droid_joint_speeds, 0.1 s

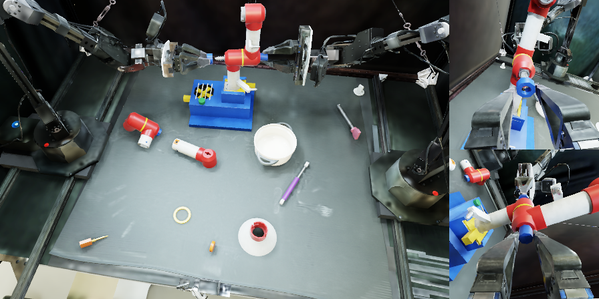R joints -56 15 34 111 74 147, 239 -62 206, -16 99 0, 32 5 95, 19. L joints 47 2 55 42 -65 -40, 210 98 205, 18 -98 2, -93 -16 33, 25. Camera -426 -59 777, 53 9 -84, 15 -99 -2

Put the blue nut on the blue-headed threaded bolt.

[0.00, 0.00, 0.00, 0.00, 0.00, 0.00, 1.00, 0.03, 0.02, -0.06, 0.09, 0.04, -1.68, 1.00]
